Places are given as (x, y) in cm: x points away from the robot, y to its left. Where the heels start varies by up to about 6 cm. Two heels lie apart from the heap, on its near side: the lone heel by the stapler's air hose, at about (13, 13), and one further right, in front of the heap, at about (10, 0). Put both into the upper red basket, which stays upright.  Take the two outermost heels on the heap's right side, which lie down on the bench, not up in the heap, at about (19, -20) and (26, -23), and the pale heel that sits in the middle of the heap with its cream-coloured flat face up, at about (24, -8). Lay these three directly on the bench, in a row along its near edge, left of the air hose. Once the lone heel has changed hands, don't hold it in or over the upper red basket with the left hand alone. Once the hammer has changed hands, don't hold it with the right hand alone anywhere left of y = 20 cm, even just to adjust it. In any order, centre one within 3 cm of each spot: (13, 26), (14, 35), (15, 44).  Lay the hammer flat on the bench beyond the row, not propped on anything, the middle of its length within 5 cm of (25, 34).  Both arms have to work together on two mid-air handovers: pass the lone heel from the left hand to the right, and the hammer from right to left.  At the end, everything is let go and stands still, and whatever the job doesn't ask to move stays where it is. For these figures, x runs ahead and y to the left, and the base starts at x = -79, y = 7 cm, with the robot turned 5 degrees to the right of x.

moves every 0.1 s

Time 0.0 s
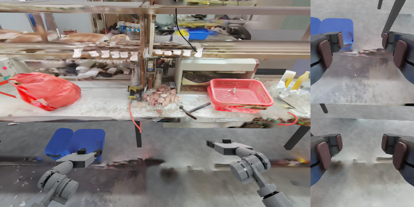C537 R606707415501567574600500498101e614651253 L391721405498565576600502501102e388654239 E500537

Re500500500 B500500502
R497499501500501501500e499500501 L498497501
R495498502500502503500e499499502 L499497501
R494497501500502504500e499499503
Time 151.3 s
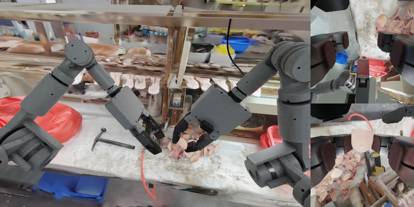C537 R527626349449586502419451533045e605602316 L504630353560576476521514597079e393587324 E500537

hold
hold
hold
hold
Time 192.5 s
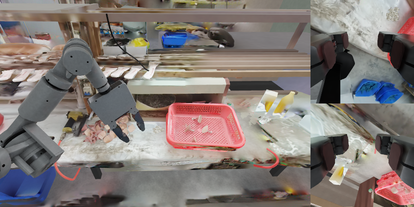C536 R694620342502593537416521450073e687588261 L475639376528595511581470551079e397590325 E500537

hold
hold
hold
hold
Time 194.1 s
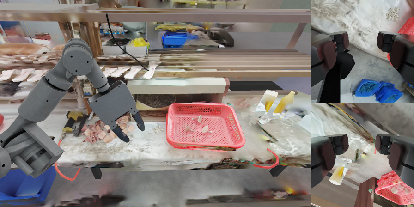C536 R694620342502593537416521450073e687588261 L475639376528595511581470551080e397590325 E500537

hold
hold
hold
hold
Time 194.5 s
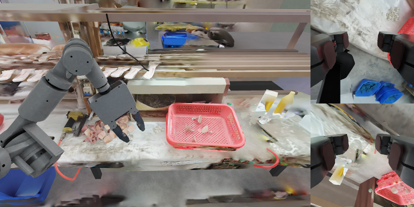C536 R694620342502593537416521450073e687588261 L475639376528595511581470551079e397590325 E500537

hold
hold
hold
hold
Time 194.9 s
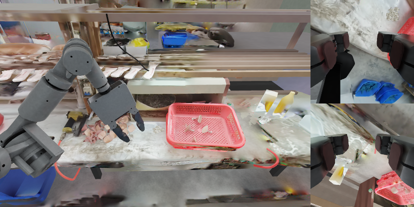C536 R694620342502593537416521450073e687588261 L475639376528595511581470551079e397590325 E500537

hold
hold
hold
hold
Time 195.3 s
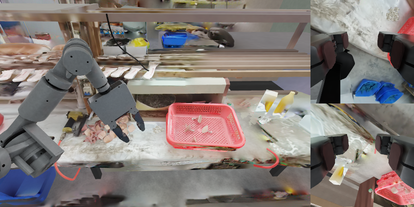C536 R694620342502593537416521450073e687588261 L475639376528595511581470551080e397590325 E500537

hold
hold
hold
hold
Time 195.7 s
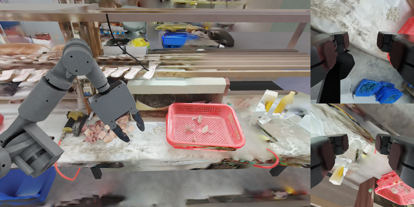C536 R694620342502593537416521450073e687588261 L475639376528595511581470551079e397590325 E500537

L498501502501501501500e499501500
L492504508503503502500e496502499
L484507516506506503500e491504498
L476510522509509505500e487506497
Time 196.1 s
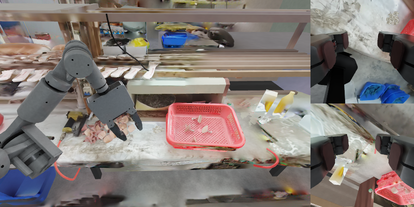C536 R694620342502593537416521450073e687588261 L470642381525596515586471543080e395591324 E500537

L469512527510511507500e484507497
L464513530511512509500e483506496
L459512532512513511500e481507496
L456512531512515513500e479507495
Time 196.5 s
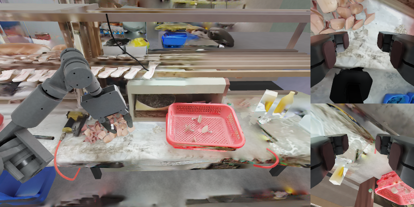C536 R694620342502593537416521450073e687588261 L454646394516595528596479519078e388594323 E500537

L456510530511516513500e479507494
L457508527510515513500e480507494
L459507524509514513500e481507494
L463506520508513513500e483505494
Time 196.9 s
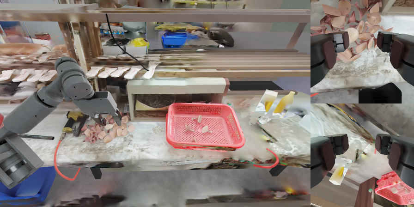C536 R694620342502593537416521450073e687588261 L437649406505592540600497494079e380597320 E500537

L469503517506511511500e486504495
L478502512504508508500e490503496
L487501506502504505500e494502498
L495501502e498501499
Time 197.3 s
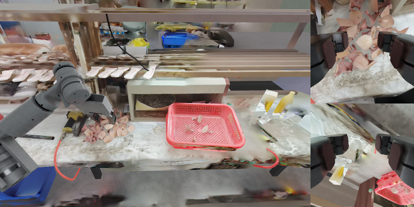C536 R694620342502593537416521450073e687588261 L429650410500590544598508484079e376598319 E500537

hold
hold
hold
hold
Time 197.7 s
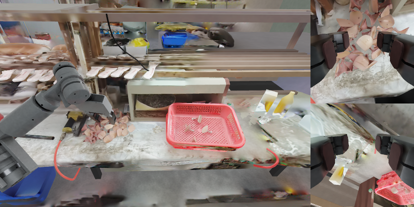C536 R694620342502593537416521450073e687588261 L429650410500590544598508484079e376598319 E500537

hold
hold
hold
hold
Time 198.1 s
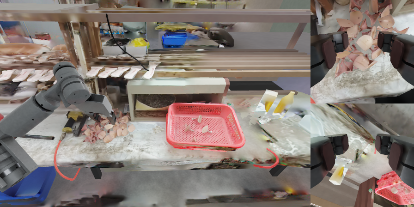C536 R694620342502593537416521450073e687588261 L429650410500590544598508484080e376598319 E500537

hold
hold
hold
hold
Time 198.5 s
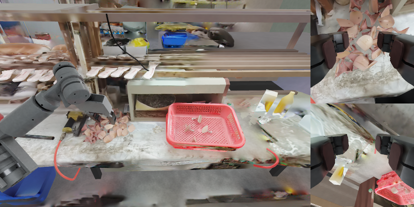C536 R694620342502593537416521450073e687588261 L429650410500590544598508484078e376598319 E500537

hold
hold
hold
hold
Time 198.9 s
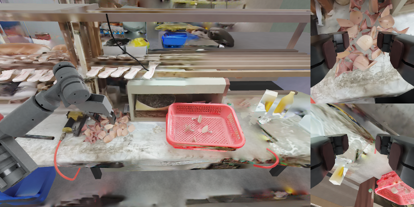C536 R694620342502593537416521450073e687588261 L429650410500590544598508484079e376598319 E500537

hold
hold
hold
hold
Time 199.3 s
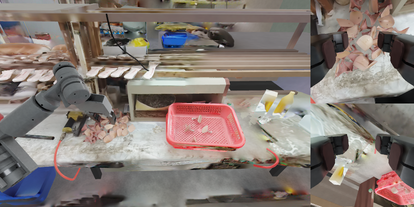C536 R694620342502593537416521450073e687588261 L429650410500590544598508484079e376598319 E500537

hold
hold
hold
hold
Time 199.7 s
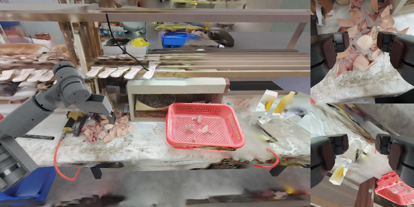C536 R694620342502593537416521450073e687588261 L429650410500590544598508484079e376598319 E500537

hold
hold
hold
hold
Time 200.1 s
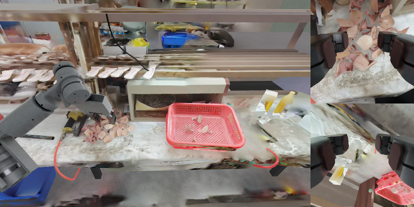C536 R694620342502593537416521450073e687588261 L429650410500590544598508484080e376598319 E500537

hold
hold
hold
hold
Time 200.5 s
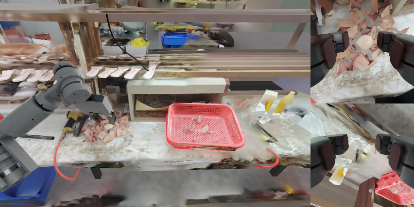C536 R694620342502593537416521450073e687588261 L429650410500590544598508484078e376598319 E500537

hold
hold
hold
hold
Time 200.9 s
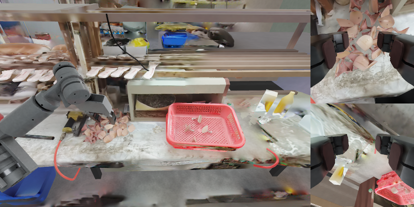C536 R694620342502593537416521450073e687588261 L429650410500590544598508484080e376598319 E500537

hold
hold
hold
hold
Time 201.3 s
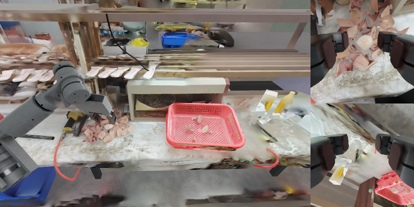C536 R694620342502593537416521450073e687588261 L429650410500590544598508484079e376598319 E500537

hold
hold
hold
hold
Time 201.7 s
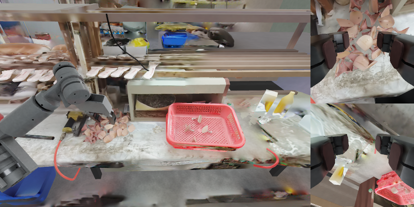C536 R694620342502593537416521450073e687588261 L429650410500590544598508484079e376598319 E500537

hold
hold
hold
hold
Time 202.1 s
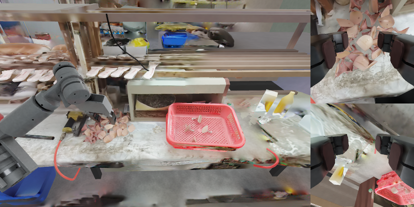C536 R694620342502593537416521450073e687588261 L429650410500590544598508484080e376598319 E500537

hold
hold
hold
hold
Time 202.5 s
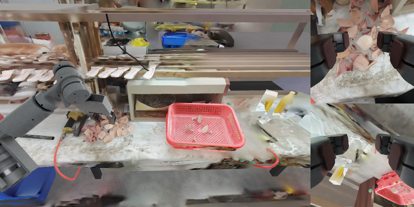C536 R694620342502593537416521450073e687588261 L429650410500590544598508484079e376598319 E500537

hold
hold
hold
hold
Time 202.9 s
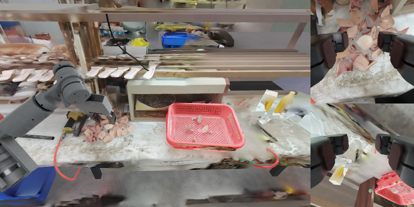C536 R694620342502593537416521450073e687588261 L429650410500590544598508484080e376598319 E500537

hold
hold
hold
hold
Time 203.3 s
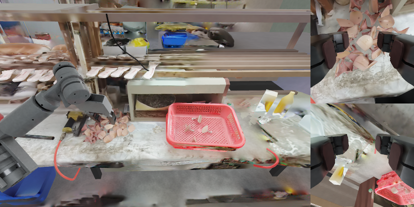C536 R694620342502593537416521450073e687588261 L429650410500590544598508484078e376598319 E500537

hold
hold
hold
hold
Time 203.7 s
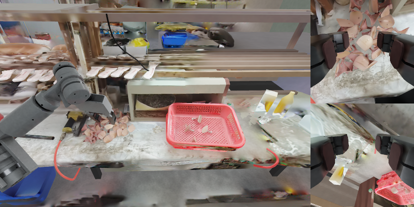C536 R694620342502593537416521450073e687588261 L429650410500590544598508484080e376598319 E500537

hold
hold
hold
hold
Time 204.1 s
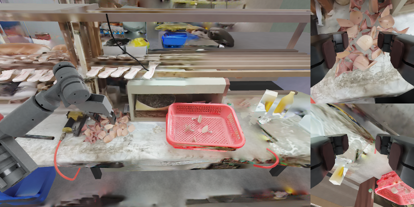C536 R694620342502593537416521450073e687588261 L429650410500590544598508484079e376598319 E500537

hold
hold
hold
hold
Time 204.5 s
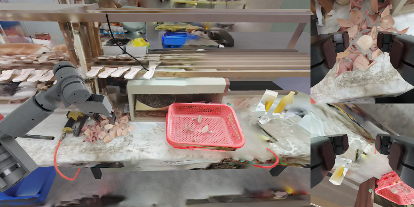C536 R694620342502593537416521450073e687588261 L429650410500590544598508484079e376598319 E500537

hold
hold
hold
hold
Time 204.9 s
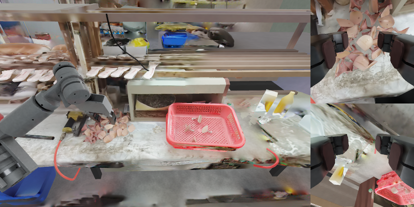C536 R694620342502593537416521450073e687588261 L429650410500590544598508484080e376598319 E500537

hold
hold
hold
hold
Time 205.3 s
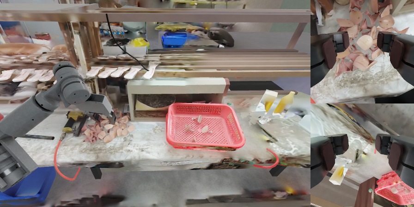C536 R694620342502593537416521450073e687588261 L429650410500590544598508484079e376598319 E500537

hold
hold
hold
hold
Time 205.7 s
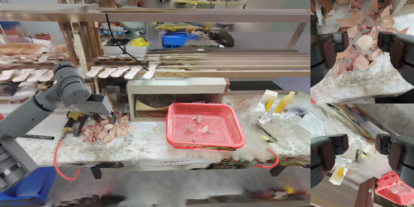C536 R694620342502593537416521450073e687588261 L429650410500590544598508484080e376598319 E500537

hold
hold
hold
hold
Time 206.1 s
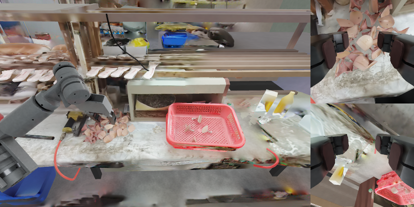C536 R694620342502593537416521450073e687588261 L429650410500590544598508484079e376598319 E500537

hold
hold
hold
hold
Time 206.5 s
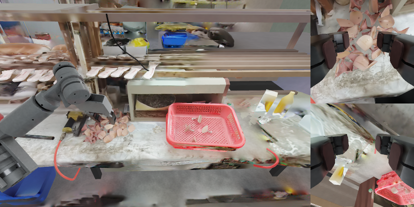C536 R694620342502593537416521450073e687588261 L429650410500590544598508484079e376598319 E500537

hold
hold
hold
hold
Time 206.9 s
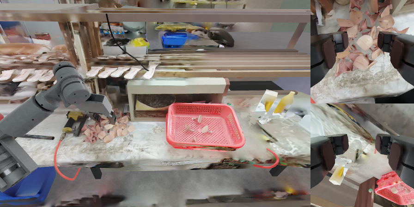C536 R694620342502593537416521450073e687588261 L429650410500590544598508484079e376598319 E500537

hold
hold
hold
hold
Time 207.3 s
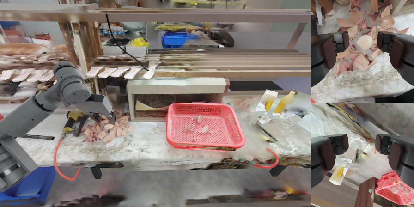C536 R694620342502593537416521450073e687588261 L429650410500590544598508484079e376598319 E500537

hold
hold
hold
hold
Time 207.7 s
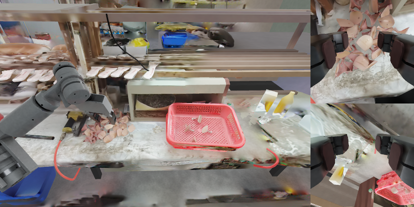C536 R694620342502593537416521450073e687588261 L429650410500590544598508484080e376598319 E500537

hold
hold
hold
hold
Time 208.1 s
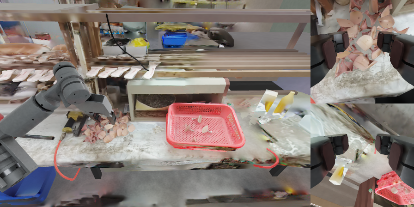C536 R694620342502593537416521450073e687588261 L429650410500590544598508484078e376598319 E500537

hold
hold
hold
hold
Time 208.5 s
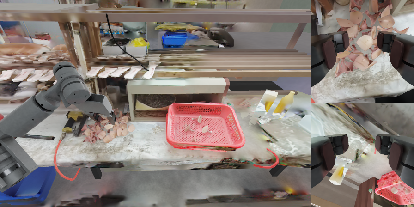C536 R694620342502593537416521450073e687588261 L429650410500590544598508484080e376598319 E500537

hold
hold
hold
hold
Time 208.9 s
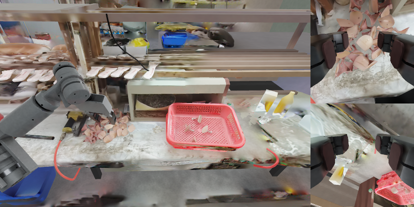C536 R694620342502593537416521450073e687588261 L429650410500590544598508484079e376598319 E500537

hold
hold
hold
hold
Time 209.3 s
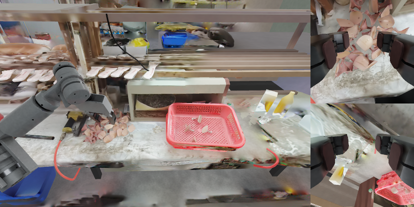C536 R694620342502593537416521450073e687588261 L429650410500590544598508484079e376598319 E500537

hold
hold
hold
hold
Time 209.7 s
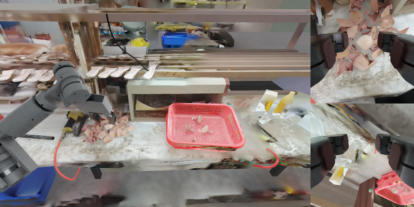C536 R694620342502593537416521450073e687588261 L429650410500590544598508484080e376598319 E500537

hold
hold
hold
hold
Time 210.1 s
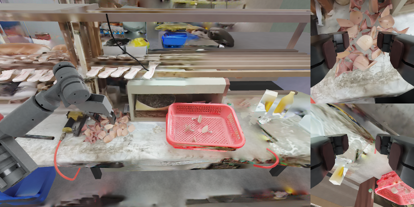C536 R694620342502593537416521450073e687588261 L429650410500590544598508484079e376598319 E500537

hold
hold
hold
hold
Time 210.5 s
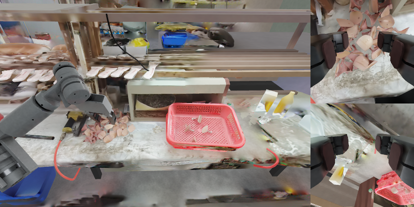C536 R694620342502593537416521450073e687588261 L429650410500590544598508484080e376598319 E500537

hold
hold
L500501500
L500502500501500500500
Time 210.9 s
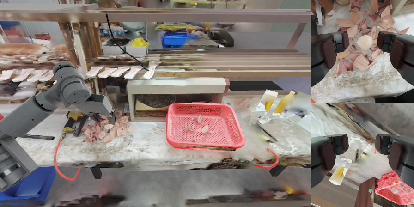C536 R694620342502593537416521450073e687588261 L429650410500590544598508484079e376598319 E500537

L499502499502500499500
L499503499
L499504499501500500500
L500503499
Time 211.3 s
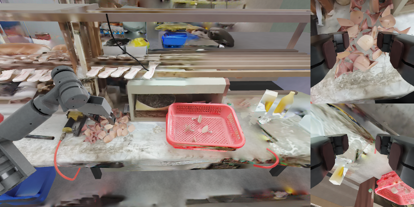C536 R694620342502593537416521450073e687588261 L428651410500589546598508484079e374600318 E500537

L500503499501500500500
L500502500502499499500
L500503500
L499504499501500500500
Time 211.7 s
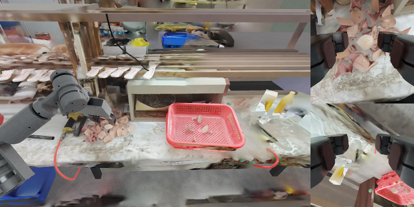C536 R694620342502593537416521450073e687588261 L428652410500588548599508485079e373602316 E500537

L499503499501500500495
L500503499501500500500
L500503500502500499508
L500503499
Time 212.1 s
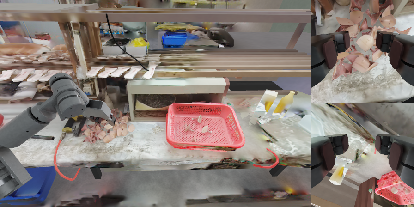C536 R694620342502593537416521450073e687588261 L428653410501587550599507485075e372604315 E500537

L499503499
hold
L500502500
L500503500e502506497
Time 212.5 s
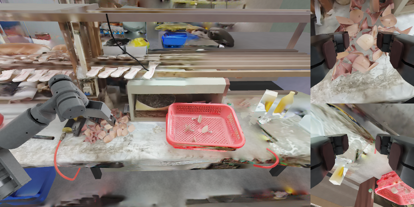C536 R694620342502593537416521450073e687588261 L428654410501586550599507485076e372605314 E500537

L499503500e502506497
L501503499
L500503499
L500503500
